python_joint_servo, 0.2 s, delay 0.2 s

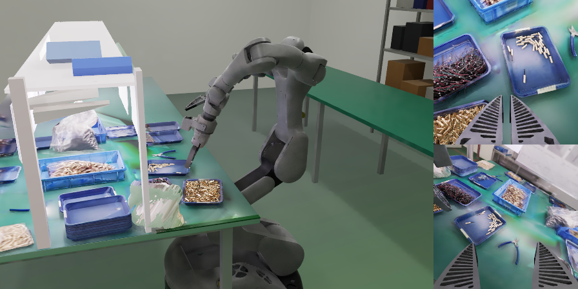R joints -139 -61 66 -168 114 -64 -55, 366 -260 216, 76 2 -64, 34 -86 37, 119. L joints -32 27 132 -119 -143 16 38, 474 -8 76, 32 -21 -92, -54 -84 0, 14. Camera 948 1693 812, -32 -88 -34, -94 34 0
right.servo_j([-2.419, -1.068, 1.152, -2.933, 1.987, -1.120, -0.959])
right.gripper.move(0.119)
left.servo_j([-0.552, 0.476, 2.312, -2.075, -2.497, 0.284, 0.662])
left.gripper.move(0.014)

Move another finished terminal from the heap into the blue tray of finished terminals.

left.servo_j([-0.652, 0.832, 2.456, -2.292, -2.372, 0.321, 0.711])
left.gripper.move(0.015)
